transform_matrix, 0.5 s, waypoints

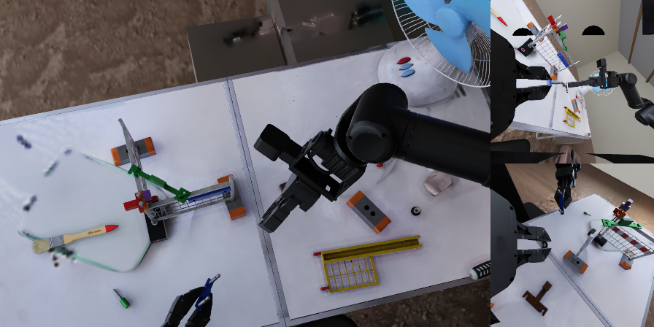R 359 -102 93, -12 50 -86, 64 -63 -45, 19. L 263 70 95, 60 -77 -24, -79 -51 -35, 14. Camera 150 21 1112, 32 -11 -94, -33 -94 0
right matrix: 0.763 0.635 -0.118 0.359 0.599 -0.628 0.497 -0.102 0.241 -0.450 -0.860 0.093; gripper: 0.019
left matrix: -0.145 -0.790 0.596 0.263 -0.394 -0.506 -0.767 0.070 0.908 -0.346 -0.237 0.095; gripper: 0.014

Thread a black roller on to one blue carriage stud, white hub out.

right matrix: 0.777 0.613 -0.143 0.328 0.553 -0.556 0.621 -0.044 0.302 -0.561 -0.771 0.111; gripper: 0.000
left matrix: -0.146 -0.790 0.596 0.263 -0.393 -0.506 -0.768 0.070 0.908 -0.346 -0.237 0.095; gripper: 0.000
